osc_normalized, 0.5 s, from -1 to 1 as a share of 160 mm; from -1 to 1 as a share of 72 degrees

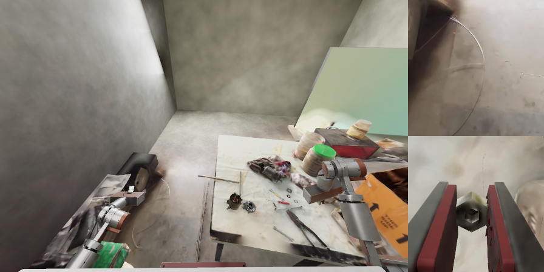R 417 -600 100, 4 -39 -92, 11 -91 40, 10. L 549 421 -15, 75 1 -66, -1 -100 -3, 84. Base. Camera 58 -2 801, 80 0 -61, -1 -100 0

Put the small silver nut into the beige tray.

[-0.272, -0.627, -0.035, -0.165, -0.027, -0.018, 1.00, 0.000, 0.000, 0.000, 0.000, 0.000, 0.000, -1.00, 0.000, 0.000, -0.001]
